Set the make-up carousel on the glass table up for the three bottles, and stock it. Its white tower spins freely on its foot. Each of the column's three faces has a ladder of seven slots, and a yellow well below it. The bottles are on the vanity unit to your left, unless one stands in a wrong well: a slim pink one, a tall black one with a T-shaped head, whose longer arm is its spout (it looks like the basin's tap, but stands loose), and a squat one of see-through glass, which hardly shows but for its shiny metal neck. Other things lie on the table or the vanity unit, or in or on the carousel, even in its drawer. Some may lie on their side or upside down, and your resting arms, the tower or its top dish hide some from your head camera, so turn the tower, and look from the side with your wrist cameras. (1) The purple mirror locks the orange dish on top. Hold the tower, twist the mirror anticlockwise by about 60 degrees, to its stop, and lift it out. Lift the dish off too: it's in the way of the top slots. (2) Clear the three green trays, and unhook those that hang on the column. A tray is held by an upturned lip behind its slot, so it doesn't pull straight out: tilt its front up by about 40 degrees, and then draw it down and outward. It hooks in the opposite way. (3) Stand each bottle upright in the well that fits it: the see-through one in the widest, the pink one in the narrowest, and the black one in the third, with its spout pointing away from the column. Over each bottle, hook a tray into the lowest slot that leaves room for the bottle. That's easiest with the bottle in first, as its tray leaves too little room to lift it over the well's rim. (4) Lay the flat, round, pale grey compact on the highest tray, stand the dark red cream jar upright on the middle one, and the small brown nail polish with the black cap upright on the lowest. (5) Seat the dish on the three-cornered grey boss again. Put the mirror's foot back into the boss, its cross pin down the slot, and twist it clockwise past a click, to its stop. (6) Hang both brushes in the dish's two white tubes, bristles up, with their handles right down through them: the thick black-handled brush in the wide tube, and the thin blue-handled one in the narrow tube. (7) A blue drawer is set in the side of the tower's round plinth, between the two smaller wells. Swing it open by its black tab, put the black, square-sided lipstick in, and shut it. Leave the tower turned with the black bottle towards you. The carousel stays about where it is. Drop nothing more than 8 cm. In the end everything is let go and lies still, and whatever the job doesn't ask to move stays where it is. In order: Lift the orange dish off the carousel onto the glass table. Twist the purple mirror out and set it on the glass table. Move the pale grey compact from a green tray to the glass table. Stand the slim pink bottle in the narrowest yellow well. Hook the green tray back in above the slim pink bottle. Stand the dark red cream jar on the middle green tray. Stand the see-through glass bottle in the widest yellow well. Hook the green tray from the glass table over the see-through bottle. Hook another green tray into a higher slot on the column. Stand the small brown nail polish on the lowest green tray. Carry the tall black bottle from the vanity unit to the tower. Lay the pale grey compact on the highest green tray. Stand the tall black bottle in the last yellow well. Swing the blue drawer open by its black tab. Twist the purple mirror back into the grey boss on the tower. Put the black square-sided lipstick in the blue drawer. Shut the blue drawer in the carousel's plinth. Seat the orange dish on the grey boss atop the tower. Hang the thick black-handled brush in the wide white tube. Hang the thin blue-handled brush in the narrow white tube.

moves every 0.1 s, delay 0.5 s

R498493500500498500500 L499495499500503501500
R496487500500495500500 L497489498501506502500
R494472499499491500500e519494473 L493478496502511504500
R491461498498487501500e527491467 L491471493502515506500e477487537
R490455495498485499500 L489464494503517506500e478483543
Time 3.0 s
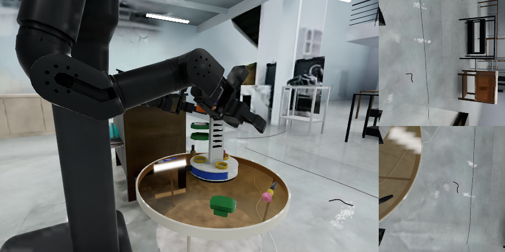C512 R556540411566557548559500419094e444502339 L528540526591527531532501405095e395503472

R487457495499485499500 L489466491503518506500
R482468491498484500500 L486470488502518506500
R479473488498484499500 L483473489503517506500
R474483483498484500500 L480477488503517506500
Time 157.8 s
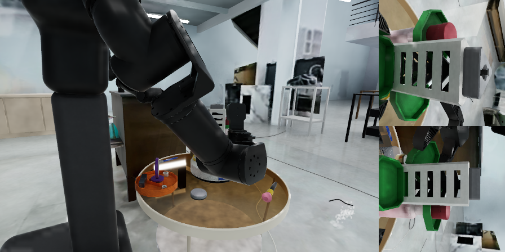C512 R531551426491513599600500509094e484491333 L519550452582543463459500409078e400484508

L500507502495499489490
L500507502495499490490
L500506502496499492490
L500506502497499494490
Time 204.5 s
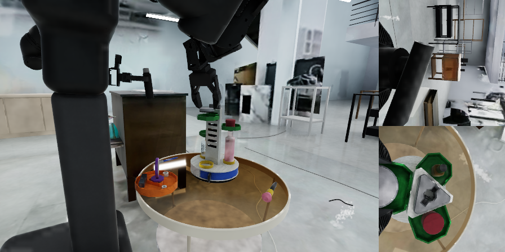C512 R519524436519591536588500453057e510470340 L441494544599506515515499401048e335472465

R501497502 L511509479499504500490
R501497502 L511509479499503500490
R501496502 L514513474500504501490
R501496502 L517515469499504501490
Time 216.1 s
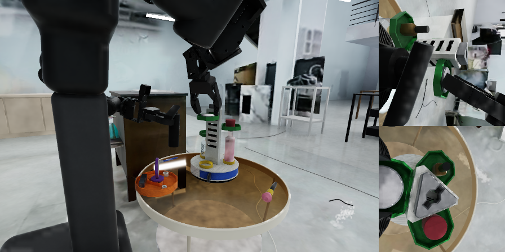C512 R518529436520591536588500452064e508472338 L487540454592520467466499406048e355492463

R470496502513493504500
R473499498510494503500
R473502499510494503500
R469506499512492504500
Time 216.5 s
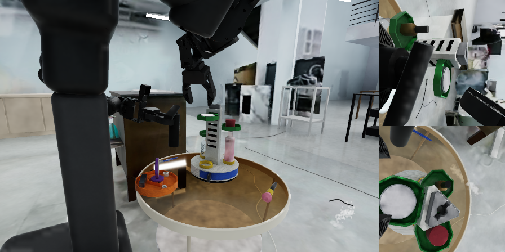C512 R510521433515588546590507458070e506470329 L487540454592520467466499406048e355492463

R475506497508494503500
R481513496506494502500
R481521497508491501500
R480523493505492502500
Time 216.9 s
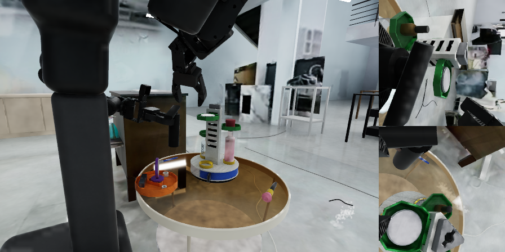C512 R500520433506580559593517468071e500470320 L487540454592520467466499406048e355492463

R482526494505493501500
R488530498506493499500e484507492
R487532495504494501500e485508494
R490529506508496498500
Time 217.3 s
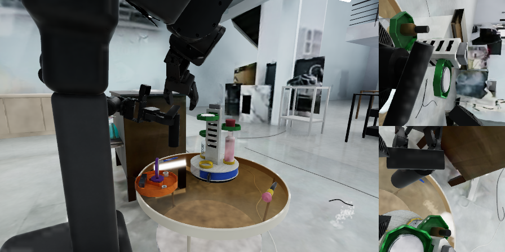C512 R492524433497572570595523480071e494470311 L487540454592520467466499406048e355492463

R494530515512496494500
R491523509507497498500
R496518511507499497500
R502513520511500493500
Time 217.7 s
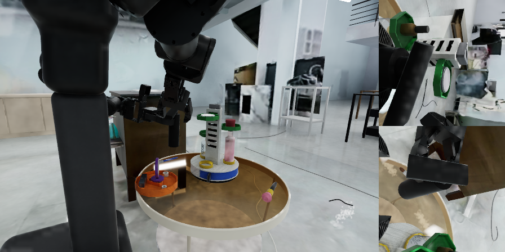C512 R486535431489566575597523493071e488470306 L487540454592520467466499406048e355492463

R497517519509500495500
R498511510505500497500
R500507509505500497500
R501507510505500497500
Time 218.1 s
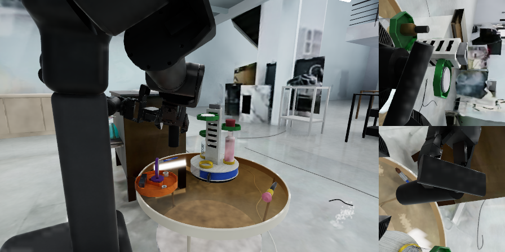C512 R484545435489556582598518501071e483476307 L487540454592520467466499406048e355492463

R499508510505500498500
R500507509504500498500
R500506507503500498500
R500504507503500498500
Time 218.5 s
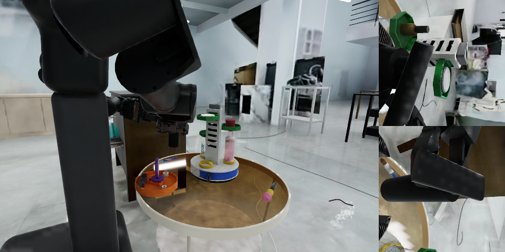C512 R484549441493547588599510503071e479482311 L487540454592520467466499406048e355492463

R500504507504500498500
R499505507504500498500
R500504505
R500502503
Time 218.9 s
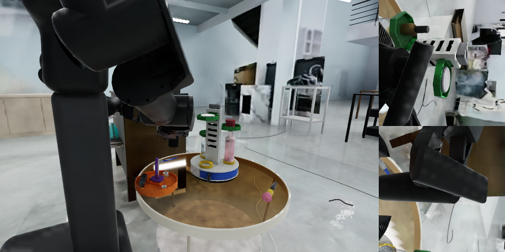C512 R484552445494542591600506503071e477485314 L487540454592520467466499406048e355492463

R500499502
R500498502
R500498502
R500498502
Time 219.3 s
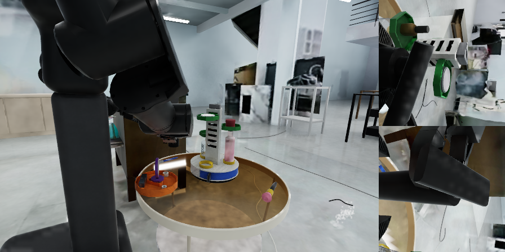C512 R484554447496538592600503503071e475488317 L487540454592520467466499406048e355492463

R500498502
R500498502
R500498502
R500499502
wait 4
R501501504
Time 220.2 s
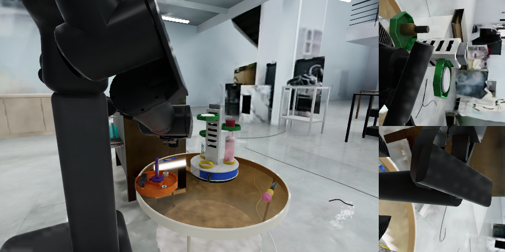C512 R484554447496538592600503503071e475488317 L487540454592520467466499406048e355492463

R500502508501499500500
R500505514
R500507516501499500500
R500506515
R501504509
R500503507
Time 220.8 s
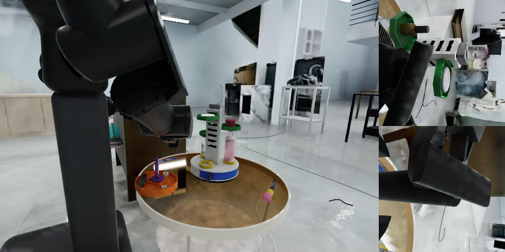C512 R484554449495537593600503504071e475489319 L487540454592520467466499406048e355492463

R500504507
R500504507
R500504507
R500504507
